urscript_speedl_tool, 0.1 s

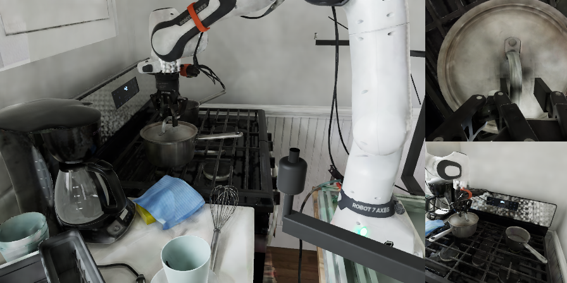R -141 372 967, 0 100 -1, 86 -1 -51, 37. Camera 543, 0 42 91, 100 0 0

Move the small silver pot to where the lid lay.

speedl(in_tool([0.029, -0.021, -0.141, 0.03, 0.00, -0.01]), a=5)
rq_move(95)
